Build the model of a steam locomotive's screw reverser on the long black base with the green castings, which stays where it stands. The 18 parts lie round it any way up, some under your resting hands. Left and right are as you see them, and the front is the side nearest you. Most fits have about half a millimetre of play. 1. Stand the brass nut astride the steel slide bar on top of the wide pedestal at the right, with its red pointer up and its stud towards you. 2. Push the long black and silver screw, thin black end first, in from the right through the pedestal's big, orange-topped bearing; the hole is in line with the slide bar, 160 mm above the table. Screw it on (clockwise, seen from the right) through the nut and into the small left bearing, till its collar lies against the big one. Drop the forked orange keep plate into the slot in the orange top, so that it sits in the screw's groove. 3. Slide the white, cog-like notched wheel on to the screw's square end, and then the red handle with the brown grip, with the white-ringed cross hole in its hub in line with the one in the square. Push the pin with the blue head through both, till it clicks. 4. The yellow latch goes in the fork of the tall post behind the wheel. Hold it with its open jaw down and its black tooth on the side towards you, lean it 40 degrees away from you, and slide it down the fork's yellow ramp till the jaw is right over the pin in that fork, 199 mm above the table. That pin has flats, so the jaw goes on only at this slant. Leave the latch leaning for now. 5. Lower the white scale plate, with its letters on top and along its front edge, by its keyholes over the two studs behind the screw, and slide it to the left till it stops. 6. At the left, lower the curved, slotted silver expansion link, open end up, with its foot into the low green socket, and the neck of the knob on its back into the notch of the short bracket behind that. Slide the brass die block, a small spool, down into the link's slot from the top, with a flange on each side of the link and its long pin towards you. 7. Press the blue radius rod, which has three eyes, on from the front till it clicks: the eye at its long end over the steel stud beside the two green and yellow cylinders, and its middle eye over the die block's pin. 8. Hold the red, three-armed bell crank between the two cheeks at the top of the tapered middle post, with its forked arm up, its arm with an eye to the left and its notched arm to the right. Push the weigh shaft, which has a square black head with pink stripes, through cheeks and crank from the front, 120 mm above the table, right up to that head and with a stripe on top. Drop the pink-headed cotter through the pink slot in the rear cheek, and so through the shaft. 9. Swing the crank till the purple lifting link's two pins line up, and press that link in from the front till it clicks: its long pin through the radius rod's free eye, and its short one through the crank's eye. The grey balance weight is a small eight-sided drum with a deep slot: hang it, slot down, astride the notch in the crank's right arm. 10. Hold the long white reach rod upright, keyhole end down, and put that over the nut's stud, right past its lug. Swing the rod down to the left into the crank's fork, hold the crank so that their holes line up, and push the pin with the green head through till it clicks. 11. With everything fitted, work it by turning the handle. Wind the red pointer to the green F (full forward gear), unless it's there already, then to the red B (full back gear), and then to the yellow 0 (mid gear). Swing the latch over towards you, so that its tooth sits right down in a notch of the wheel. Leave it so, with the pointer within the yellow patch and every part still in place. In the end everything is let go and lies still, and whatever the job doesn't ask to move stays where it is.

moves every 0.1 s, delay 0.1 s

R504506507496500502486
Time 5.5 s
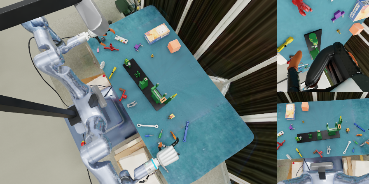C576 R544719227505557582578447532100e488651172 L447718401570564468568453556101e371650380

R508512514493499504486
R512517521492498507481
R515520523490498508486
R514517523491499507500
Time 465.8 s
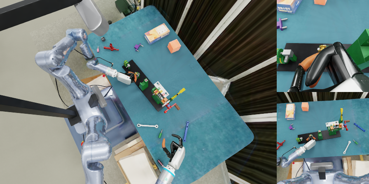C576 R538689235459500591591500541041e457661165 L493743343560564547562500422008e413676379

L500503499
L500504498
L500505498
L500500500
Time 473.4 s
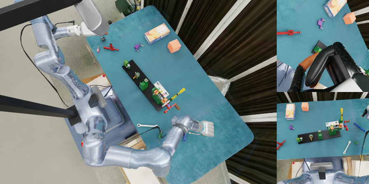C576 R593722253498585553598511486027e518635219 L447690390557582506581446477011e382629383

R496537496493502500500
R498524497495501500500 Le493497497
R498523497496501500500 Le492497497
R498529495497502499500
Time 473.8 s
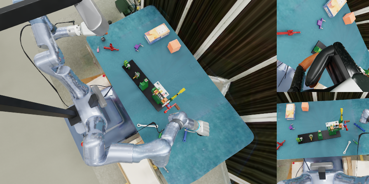C576 R592734251499588547598510483027e520643224 L447690390557582506581446477011e381629383

R493537495497501501500
R495525495
R497522497
R497523498
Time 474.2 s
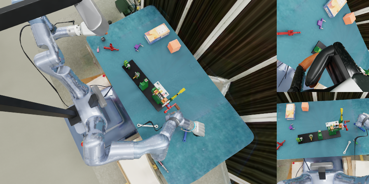C576 R591745250500590544598510481027e520651228 L447690390557582506581446477011e380629382

R494525497
R496519497
R498515498 Le494498497
R499512500 Le494498497
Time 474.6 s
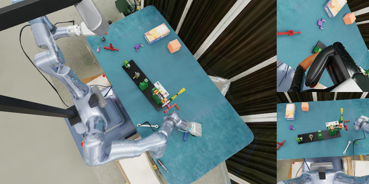C576 R589754249500590544598510481027e519658229 L447690390557582506581446477011e380629382

R499510502
R500508502
R500507503
R500507503
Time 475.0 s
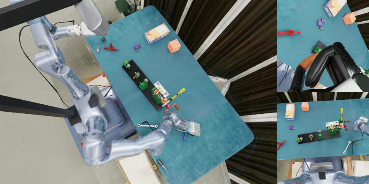C576 R589758249500590544598510480027e518661230 L447690390557582506581446477011e378629382

R499507504
R499506503
R500503502
hold
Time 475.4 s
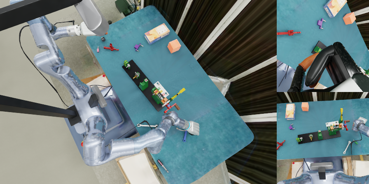C576 R589760250500590544598510481027e517663232 L447690390557582506581446477011e378629382

hold
hold
R501502502499500499500
R501504503499501499500
R500505503
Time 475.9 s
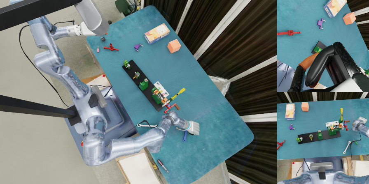C576 R589761251500590543598509480027e517664233 L447690390557582506581446477011e378629382

R500504502
R499504502
R499504503
R500503502
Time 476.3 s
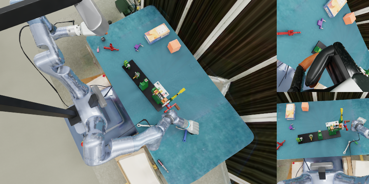C576 R589762251501590543598509480027e516666235 L447690390557582506581446477011e378629382

hold
hold
hold
R499501501501501501490
R499503501501500501490
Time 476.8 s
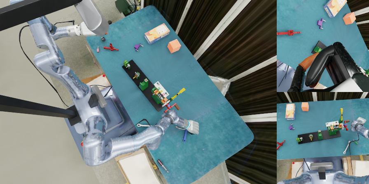C576 R590763252501590543597509480023e516667235 L447690390557582506581446477011e378629382

R499502501500500500483
R500501499500500500487
R500500499500500500493
R500500499500500500493
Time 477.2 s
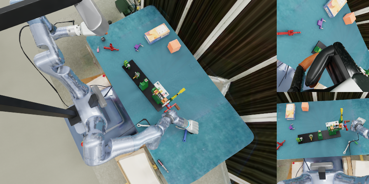C576 R589763252500590544597510480011e515667235 L447690390557582506581446477011e378629382

R500500498500500500493
hold
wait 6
R500488500
R500476500
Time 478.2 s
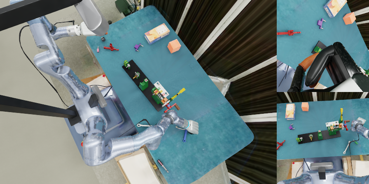C576 R589763252500590544598510480011e516666234 L447690390557582506581446477011e378629382

R497461499502504500494
R491453501504506501494
R488457503507510502494
R486465505510514503494
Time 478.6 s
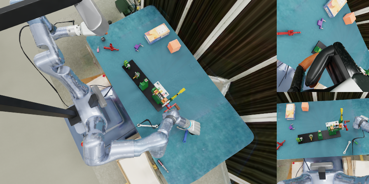C576 R586748252501588547596512475011e519653229 L447690390557582506581446477011e378629382

R482471509511515505494
R483471510511515505494
R482472511511515504494
R481474512511515504494
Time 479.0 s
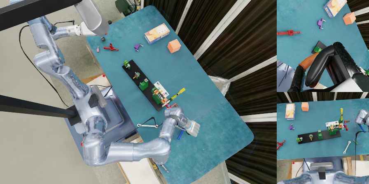C576 R579736255508580560587523457011e520643225 L447690390557582506581446477011e378629382

R479476513512514505494
R479476514512514505494
R479477514511514505494
R478477515511514505494
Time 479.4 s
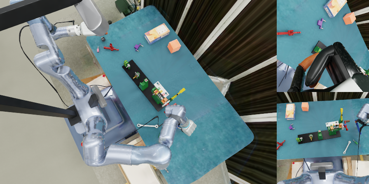C576 R571726260517569570575537445011e519636222 L447690390557582506581446477011e378629382

R477478517511514505494
R476479518511514505494e498494495
R475480519511514505494e499496495
R475481518511514506494
